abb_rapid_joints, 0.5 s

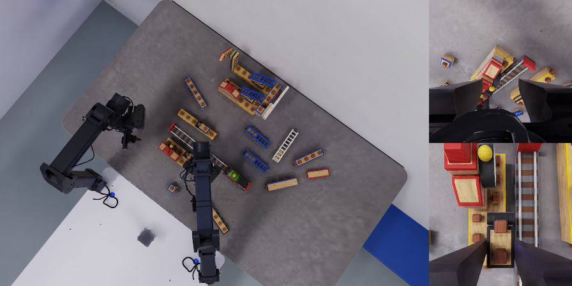R joints 40 124 105 -56 -14 133, 333 43 84, 0 35 -94, 100 -2 0, 31. L joints 3 86 78 -76 25 58, 282 257 186, 11 -42 -90, 82 55 -15, 46. Camera 296 -116 1526, 10 9 -99, 61 -79 -1
T_ROB_R: MoveAbsJ [39.8,124.1,104.5,-55.9,-13.6,133.5], vmax, fine, tool0;
T_ROB_R: g_MoveTo 31.2;
T_ROB_L: MoveAbsJ [3.4,85.8,78.3,-76.3,25.0,58.5], vmax, fine, tool0;
T_ROB_L: g_MoveTo 45.7;

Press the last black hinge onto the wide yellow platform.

T_ROB_R: MoveAbsJ [40.0,124.5,104.2,-55.3,-13.3,133.5], vmax, fine, tool0;
T_ROB_R: g_MoveTo 0.0;
T_ROB_L: MoveAbsJ [10.6,81.2,73.9,-74.8,23.5,57.8], vmax, fine, tool0;
T_ROB_L: g_MoveTo 45.8;
